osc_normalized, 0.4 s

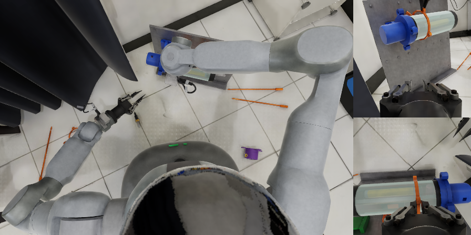R 510 -7 377, 34 -3 -94, 29 95 8, 9. L 441 164 225, 63 -72 -28, -77 -62 -14, 23. Camera 123 19 1268, 18 -1 -98, -6 -100 0

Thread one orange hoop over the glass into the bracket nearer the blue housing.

[0.004, -0.002, 0.000, -0.005, -0.002, 0.005, 1.00, 0.000, 0.000, 0.000, 0.000, 0.000, 0.000, 0.52]
